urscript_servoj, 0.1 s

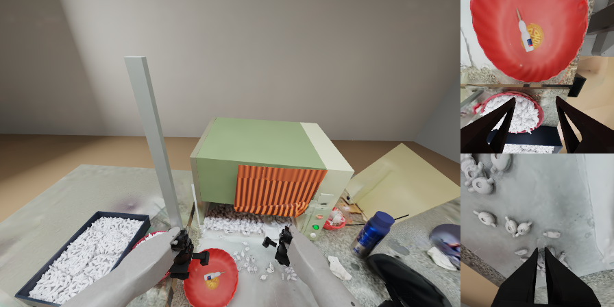R joints -16 -16 23 71 60 -45 77, 560 -200 38, 0 1 -100, 87 -50 -1, 12. L joints 17 45 -42 -101 -41 36 83, 471 242 152, 0 0 -100, -100 0 0, 70. Torso joints -158. Base. Camera 152 60 912, 85 1 -53, 2 -100 2
servoj([-0.2741, -0.2809, 0.3992, 1.2434, 1.0423, -0.7798, 1.3438]) # right
rq_move(221) # right
servoj([0.2998, 0.7926, -0.7291, -1.7560, -0.7236, 0.6311, 1.4431]) # left
rq_move(57) # left
set_torso([-0.158])
set_base([0.000, 0.000, 0.0000])

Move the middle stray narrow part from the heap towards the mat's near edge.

servoj([-0.2636, -0.2917, 0.4210, 1.2761, 1.0423, -0.7398, 1.3552]) # right
rq_move(255) # right
rq_move(56) # left
set_base([0.000, 0.000, 0.0003])
